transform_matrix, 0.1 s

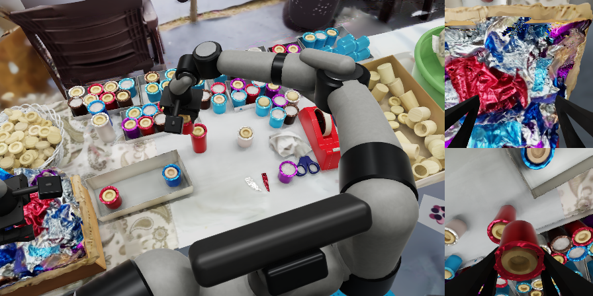R 482 0 163, 0 0 -100, 46 89 0, 44. L 301 401 208, 0 -1 -100, -100 -5 0, 88. Camera -73 86 900, 50 -18 -85, -33 -94 0
right matrix: -0.889 0.459 -0.002 0.482 0.459 0.889 -0.001 0.000 0.001 -0.002 -1.000 0.163; gripper: 0.044
left matrix: 0.048 -0.999 0.000 0.301 -0.999 -0.048 -0.007 0.401 0.007 0.001 -1.000 0.208; gripper: 0.088

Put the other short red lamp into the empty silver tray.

right matrix: -0.872 0.489 -0.007 0.465 0.489 0.872 0.009 0.034 0.011 0.004 -1.000 0.163; gripper: 0.034
left matrix: 0.048 -0.999 0.000 0.301 -0.999 -0.048 -0.007 0.400 0.007 0.000 -1.000 0.208; gripper: 0.090
